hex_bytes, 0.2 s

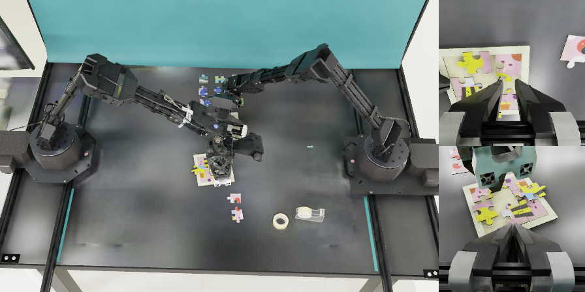R -6 1239 815, -24 41 -88, -97 -1 26, 0. L 5 1235 733, 1 100 0, 12 0 -99, 13. Camera 1254, 0 83 56, 100 0 0

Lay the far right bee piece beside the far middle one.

8048007FE800800800FFF800800800800800800C9C
